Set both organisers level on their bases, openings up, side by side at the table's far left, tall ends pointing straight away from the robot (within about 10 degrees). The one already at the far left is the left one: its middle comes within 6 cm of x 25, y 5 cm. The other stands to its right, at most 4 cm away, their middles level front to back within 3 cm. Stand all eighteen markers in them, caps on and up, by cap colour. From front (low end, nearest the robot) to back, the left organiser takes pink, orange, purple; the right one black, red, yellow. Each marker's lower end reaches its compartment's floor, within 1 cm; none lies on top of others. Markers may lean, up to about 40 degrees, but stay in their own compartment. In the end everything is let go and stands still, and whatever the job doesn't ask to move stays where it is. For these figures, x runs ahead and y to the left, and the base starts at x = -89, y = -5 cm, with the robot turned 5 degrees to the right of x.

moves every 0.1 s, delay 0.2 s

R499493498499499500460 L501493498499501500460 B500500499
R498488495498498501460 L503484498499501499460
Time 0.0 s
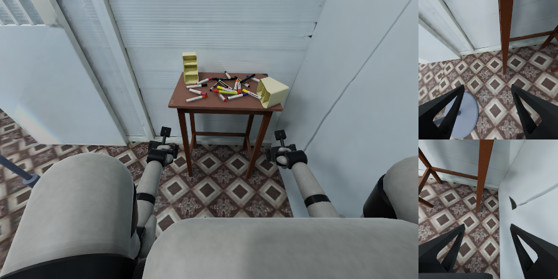C546 R588661384514568572598480500089e577607268 L444657388485564576597524499089e455606269

R494471492498497502460 L506470494498503498460
R492463487497496502476 L510461490497504497477
R490455484496494502492 L510452486497505497492
R491452482495494503500 L511449483496505497500
R490449482495494503500 L509447483495505497500
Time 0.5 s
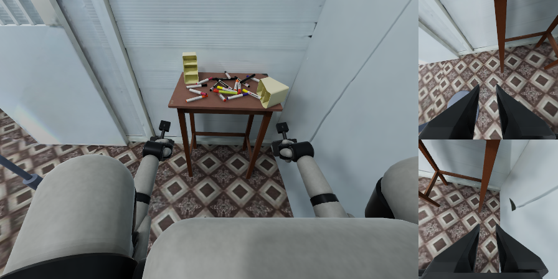C546 R585644380509571570598483506030e581606266 L447642384491568573598521493030e451605267

R489449483495494502500 L511446484495505497500
R488447485496494502500 L510444486496506497500
R489443487497494503500 L512441487497506497500
R488443486496493503500 L511443486496505497500
R488444486496493502500 L513443486496506497500
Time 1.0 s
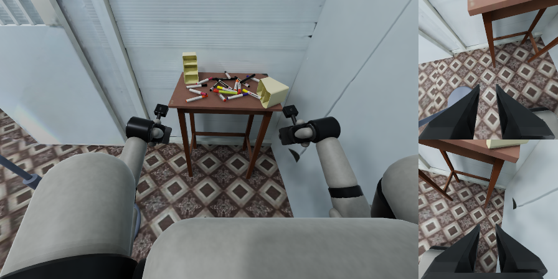C546 R580618372498577564598489515030e589600268 L452617374501575566598514483030e443600268

R493444487499492501500 L508441487498507498500
R498464490497497500500e517465502 L502459489498503500500e480462504
R502463491498496499500 L499455490499504500500
R496476491497497500500 L504469492497501500500
R500487494496501498500 L497481497498498502500
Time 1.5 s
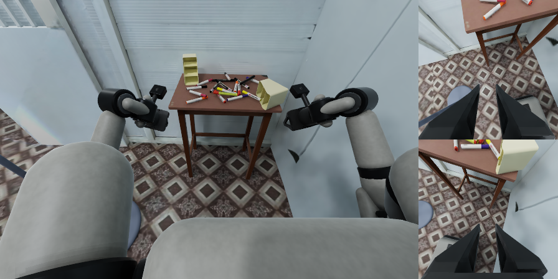C546 R572600364487578561597496526030e595592269 L457601366514578561596505471030e432592271

R497473491498497500500 L504470492498503499500
R493477490496498501500 L507472492497502499500
R497464490498495501500 L502461491499504500500
R496474491497497501500 L504469493499503500500
R500485494497502498500 L501479496498498502500
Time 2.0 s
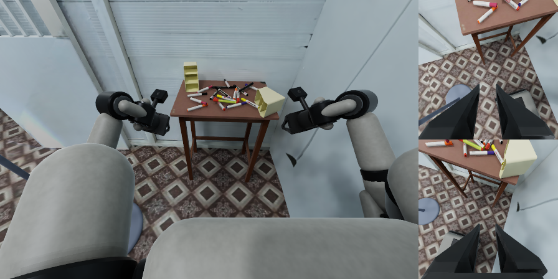C546 R572596364483580558595498531030e599586270 L460597365518580557595502468030e433586271

R497477493498498500500 L503474495499501500500
R493481490496498501500 L507477493497500500500
R494469490498496501500 L504469492498503499500
R496476492497499500500 L505473494498500500500
R497481492496500499500 L502477495498500501500
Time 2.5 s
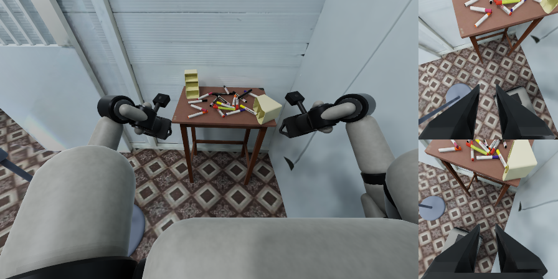C546 R570599360481581556595500532030e598587267 L461601360520581554594499466030e431587268

R498483493496500499500 L502479494
R498488494497499499500 L503483496
R500495496 L501490498
R501501496 L501495499
R501503496 L500497499
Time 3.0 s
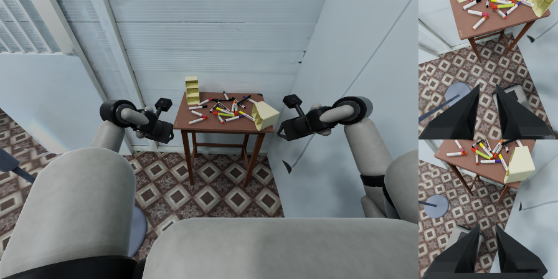C545 R569602359481582554595501532030e598589266 L462605360521582552593499464030e430589269

R501503497 L500497500
R501503497 L500497500
R500502497 L500497500
R500501498 L501498500
hold
L500498500
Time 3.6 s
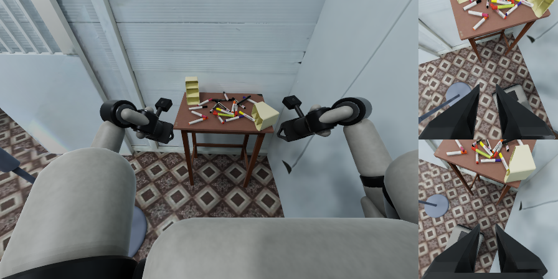C545 R569604358481582554595501532030e598589266 L462606360521582553593499464030e430590269

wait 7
B505500499
B510501499
B515501499
B518501500
B518501500
B518502499
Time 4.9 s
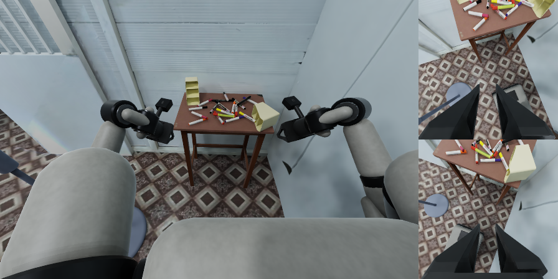C546 R569604356480583553594501534030e599589265 L462606356520583553594500466030e432590264

B518502499
B519502499
B519502499
B519502499
B519502499
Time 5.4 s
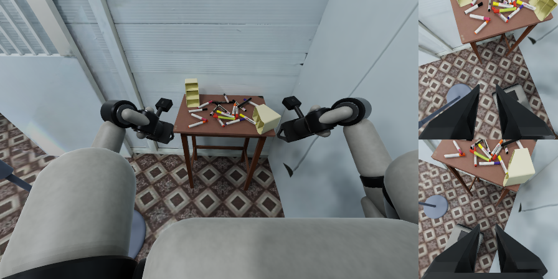C546 R567606358480583553594501534030e598591267 L461607358519583553594500466030e431591266

B518502500
B518502500
B518502499
B519502499
B519502499
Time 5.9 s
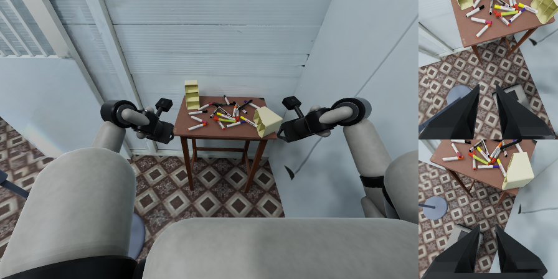C545 R571602361481583553594501534030e601588270 L464604362520583553594500466030e434588270

B519502499
B519502499
B519502499
B519503499
B518503499
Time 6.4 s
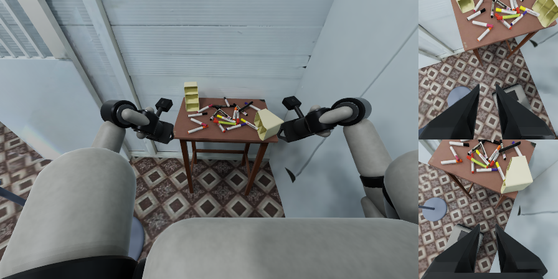C546 R571609356481583553594501533030e600594265 L464611358520583553594500465030e433595266

B518503499
B518502499
B519502499
B519502499
B519502499
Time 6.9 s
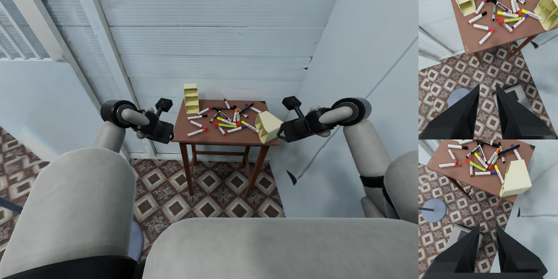C545 R567605359481583553595501532030e596590267 L460607362521583553593500464030e428591270

B519502499
B519502499
B519502499
B518502499
B518502499
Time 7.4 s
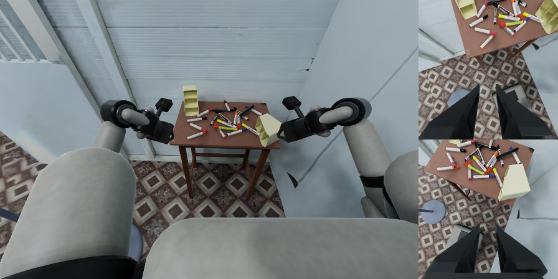C546 R567605360480583553594501534030e598591269 L460607361520583553594500466030e430591268

B518502499
B519502499
B519502499
B519502499
B519502499
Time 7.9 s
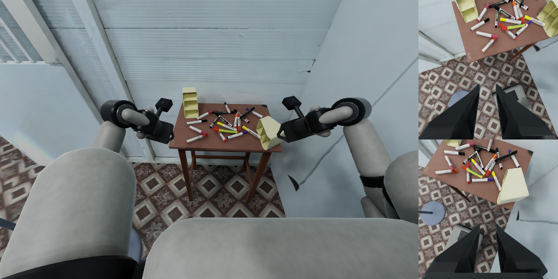C545 R569605362481583553594501533030e599590271 L462607363520583553594500466030e432591271

B518502499
B518502499
B518502499
B519502499
B519502499
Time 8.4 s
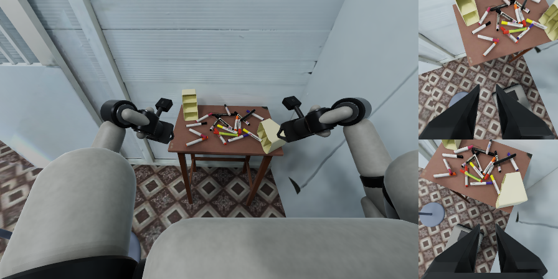C546 R569605357481583553594501534030e599591266 L462607358520583553594500466030e432591266

B519502499
B519502499
B519502498
B518502498
B518502499
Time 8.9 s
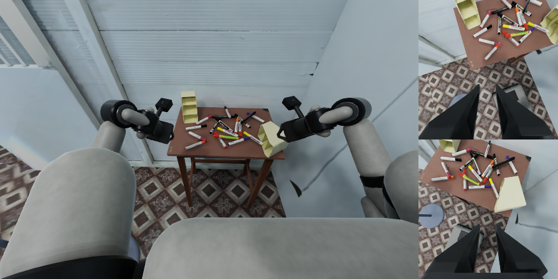C546 R567605360481583553594501533030e597591269 L461607361520583553594500466030e430591269

B518502499
B519503499
B519503499
B519503499
B519502499
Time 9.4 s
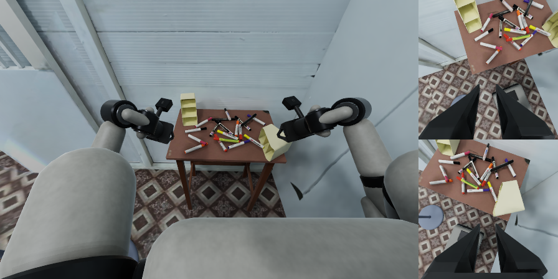C546 R567604359481583553594501533030e597589267 L460606360520583553594500465030e430590268

B518502499
B518502499
B518502499
B519502499
B519502499
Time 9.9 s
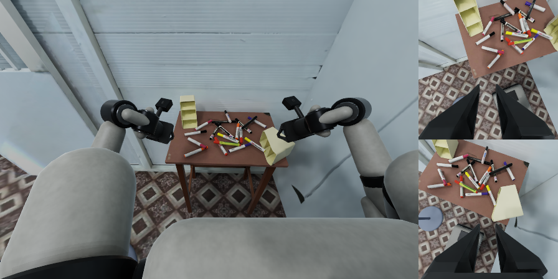C545 R565603360481583553594501533030e595588269 L459605361520583553594500466030e428588269

B519502499
B519502499
B518502499
B518502499
B518502499
